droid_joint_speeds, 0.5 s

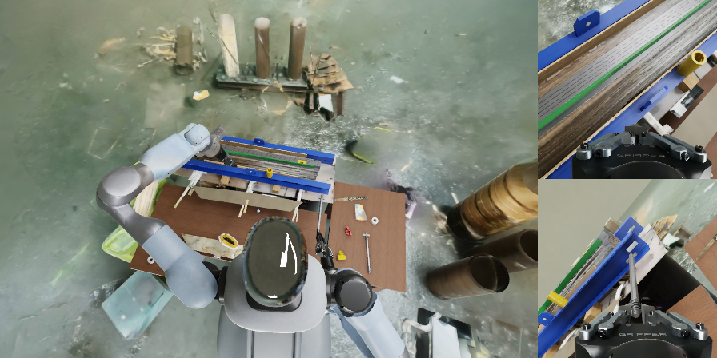R joints -127 56 20 134 64 26 3, 268 -187 596, 95 15 -28, -11 -65 -75, 14. L joints -63 -45 108 -86 -87 42 36, 549 192 677, 12 -38 -92, -79 -60 14, 0. Camera -101 0 1794, 46 3 -88, 4 -100 -2

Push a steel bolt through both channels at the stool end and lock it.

[0.15, 0.15, -0.07, -0.07, -0.24, -0.09, 0.17, 1.00, 0.00, -0.19, 0.26, 0.05, 0.03, -0.20, -0.12, 1.00]
